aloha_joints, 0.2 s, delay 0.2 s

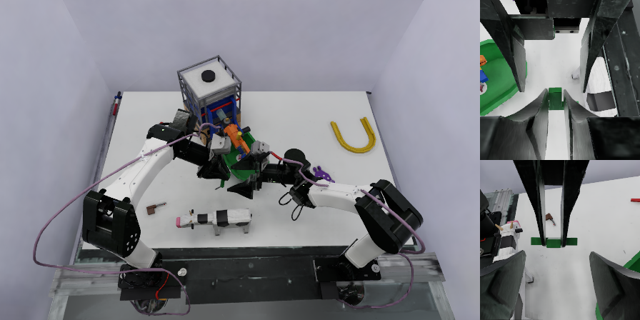R joints 40 92 40 49 -44 5, 246 53 193, 12 99 -4, 99 -12 -10, 76. L joints -22 90 76 -57 61 60, 247 71 213, -16 -88 -45, -99 11 12, 15. Camera -169 60 981, 52 -3 -86, -3 -100 2
[-0.382, 1.565, 1.335, -0.997, 1.065, 1.040, 0.17, 0.692, 1.608, 0.705, 0.850, -0.763, 0.091, 0.82]

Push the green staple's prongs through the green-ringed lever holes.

[-0.382, 1.565, 1.335, -0.997, 1.065, 1.040, 0.00, 0.740, 1.662, 0.753, 0.874, -0.716, 0.105, 0.83]
